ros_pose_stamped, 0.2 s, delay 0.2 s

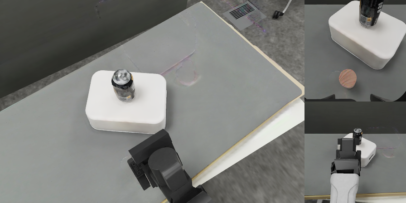R 212 -82 130, 69 -26 -68, -36 -93 -1, 68. Camera 149 -1 759, 25 -34 -91, -81 -58 -1
pose: {position: {x: 0.2116, y: -0.0822, z: 0.1303}, orientation: {x: 0.900, y: -0.170, z: 0.396, w: 0.070}}
gripper: {position: 0.0677}

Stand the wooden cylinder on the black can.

pose: {position: {x: 0.2025, y: -0.0725, z: 0.1260}, orientation: {x: 0.895, y: -0.158, z: 0.410, w: 0.069}}
gripper: {position: 0.0693}
